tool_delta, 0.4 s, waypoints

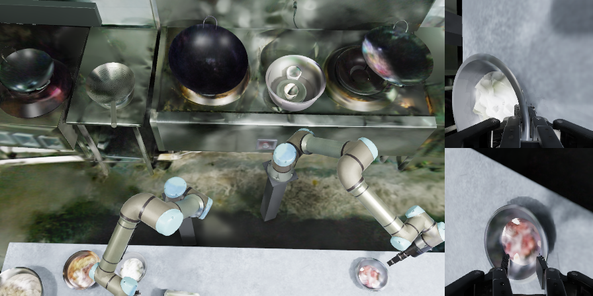R 837 2046 466, -52 81 -28, 70 59 39, 36. L -464 2139 384, 2 81 58, -2 58 -81, 11. Camera 2160, 0 88 48, 100 0 0

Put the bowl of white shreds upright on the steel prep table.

R500500500500500500501 L500502503500500500490
